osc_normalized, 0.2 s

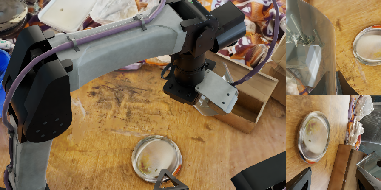R 66 -52 88, 88 23 -41, 40 11 91, 54. L 238 -88 165, 5 -13 -99, -89 44 -10, 6. Camera -136 -28 760, 53 6 -85, 11 -99 0

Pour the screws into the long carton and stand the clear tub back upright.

[0.000, -0.001, 0.002, 0.000, 0.000, 0.000, -0.24, 0.003, -0.093, -0.011, -0.085, 0.048, 0.024, 1.00]
